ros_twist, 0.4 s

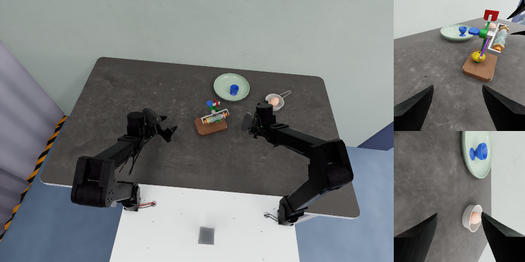R 422 -202 94, 78 -1 -63, 62 -15 77, 65. L 328 194 115, 68 -59 -43, -65 -76 0, 69. Camera -181 40 911, 52 3 -86, 9 -100 1

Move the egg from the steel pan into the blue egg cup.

right_twist: {linear: {x: 0.055, y: -0.053, z: -0.006}, angular: {x: -0.57, y: 0.28, z: 0.32}}
right_gripper: {position: 0.065}
left_twist: {linear: {x: 0.000, y: 0.000, z: 0.000}, angular: {x: 0.00, y: 0.00, z: 0.00}}
left_gripper: {position: 0.070}
